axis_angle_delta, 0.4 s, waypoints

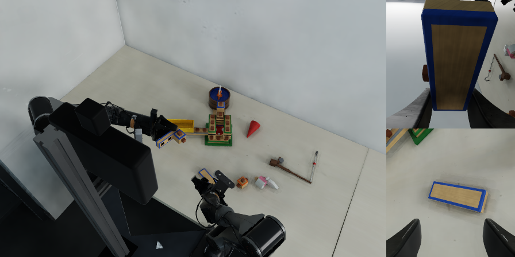R 159 -158 87, 63 38 -68, -2 -86 -50, 57. L 188 15 278, 27 -96 -6, -2 5 -100, 31. Camera -346 -411 1176, 51 33 -79, 53 -85 -1

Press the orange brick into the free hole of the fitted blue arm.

right position: 2.9 -6.5 -2.3; rotation: -0.70 -0.30 -0.65 28.6; gripper: 5.7
left position: 0.0 0.0 0.0; rotation: 0.89 0.01 0.46 0.1; gripper: 0.0
